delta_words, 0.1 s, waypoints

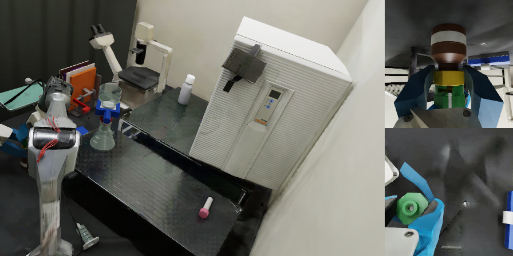R -381 658 769, -43 87 25, 52 1 85, 44. L -387 712 768, 83 50 24, -28 0 96, 45. Camera 786, 15 51 85, 96 -29 0

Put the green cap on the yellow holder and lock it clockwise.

R down 2 cw 7 close 44 L right 0 tipaway 0 close 45
